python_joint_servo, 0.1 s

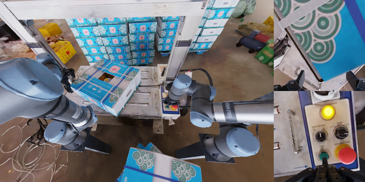R joints -17 -81 -137 -49 85 80, 256 -189 87, 9 0 -100, -14 -99 -1, 0. L joints -50 -75 -134 -56 93 93, 348 613 136, 3 9 -100, -80 -60 -8, 88. Camera -115 3 757, 59 7 -80, 7 -100 -4
right.servo_j([-0.303, -1.421, -2.398, -0.864, 1.483, 1.398])
right.gripper.move(0.000)
left.servo_j([-0.865, -1.313, -2.344, -0.973, 1.625, 1.622])
left.gripper.move(0.088)

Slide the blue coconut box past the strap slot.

left.servo_j([-0.848, -1.218, -2.481, -0.731, 1.577, 1.658])
